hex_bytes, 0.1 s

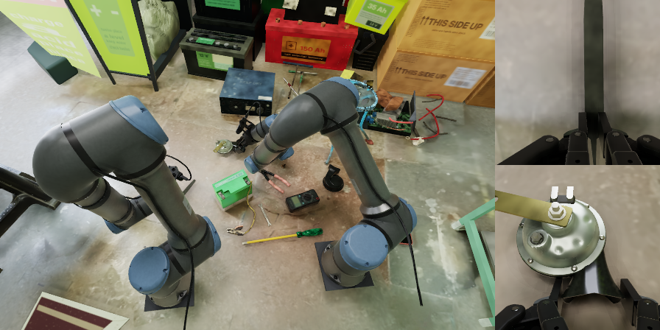R -85 1040 797, -60 77 20, 32 0 95, 55. L -355 1027 479, 4 100 5, 84 -1 -54, 13. Camera 1060, -2 84 55, 100 3 0

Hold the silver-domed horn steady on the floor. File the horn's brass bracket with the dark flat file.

800800800800800800D3985A7F175D7F27FE881FF6
